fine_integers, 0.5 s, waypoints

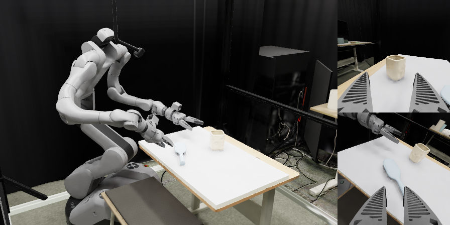R 473 -196 112, 30 68 -67, 95 -13 29, 47. L 551 143 105, 94 -30 -17, -31 -95 1, 119. Camera 999 -1681 880, -31 89 -34, 94 33 0
47297,-19624,11155,-18669,-18428,-10812,4734,55113,14348,10480,22287,-3440,18813,11879

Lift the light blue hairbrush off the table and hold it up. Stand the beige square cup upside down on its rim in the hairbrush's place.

53321,-16318,6966,-14357,-22711,-7657,4746,63080,10387,5341,21377,-4134,19041,11878
